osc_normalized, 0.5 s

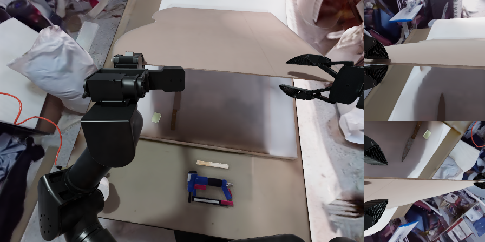R 463 -241 526, 71 54 -45, 65 -25 72, 57. L 616 153 523, 76 -11 -64, -62 20 -76, 9. Camera 229 94 948, 38 -5 -92, -23 -97 -5

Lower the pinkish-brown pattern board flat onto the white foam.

[-0.008, 0.004, -0.009, 0.000, 0.000, 0.000, 0.69, 0.000, 0.000, 0.000, 0.000, 0.000, 0.000, 1.00]
